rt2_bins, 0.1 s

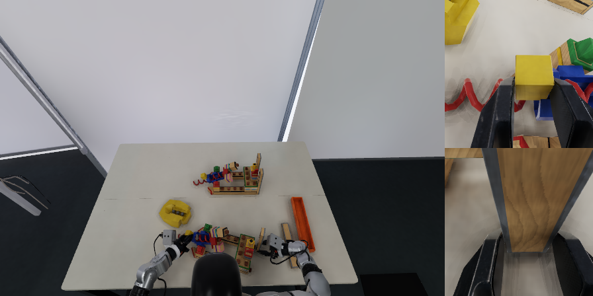R 246 -184 25, 26 82 -51, 95 -31 -1, 31. L 288 123 77, 74 -51 -44, -26 -82 51, 24. Camera -64 -9 1015, 67 -3 -74, -4 -100 0

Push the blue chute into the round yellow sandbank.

0 127 129 128 128 128 128 199 128 128 128 128 128 128 227
